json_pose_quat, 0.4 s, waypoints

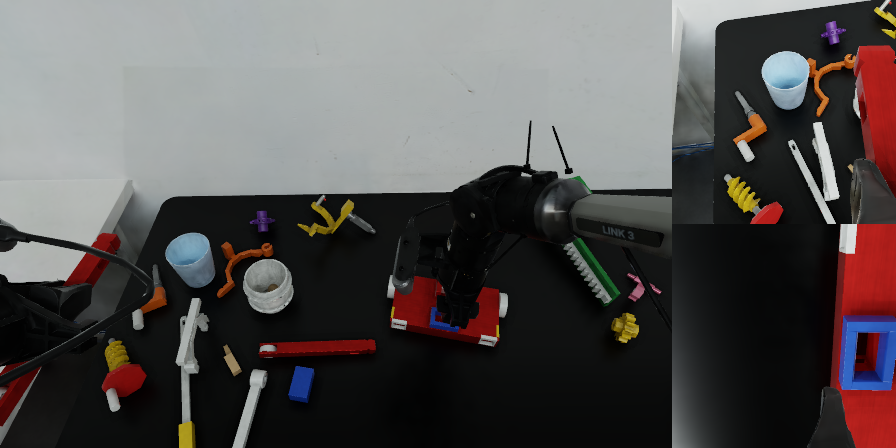R 355 -124 102, 8 -2 -100, 97 -23 8, 49. L 232 281 325, 76 -8 -65, -16 -99 -6, 18. Camera 20 25 635, 68 3 -73, -1 -100 -4
{"right": {"position": [0.355, -0.124, 0.102], "rotation": [0.032, 0.784, 0.619, 0.028], "gripper": 0.049}, "left": {"position": [0.232, 0.281, 0.325], "rotation": [0.004, 0.903, -0.084, 0.421], "gripper": 0.018}}

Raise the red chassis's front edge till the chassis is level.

{"right": {"gripper": 0.050}, "left": {"position": [0.216, 0.307, 0.305], "rotation": [-0.020, 0.903, -0.001, 0.429], "gripper": 0.000}}
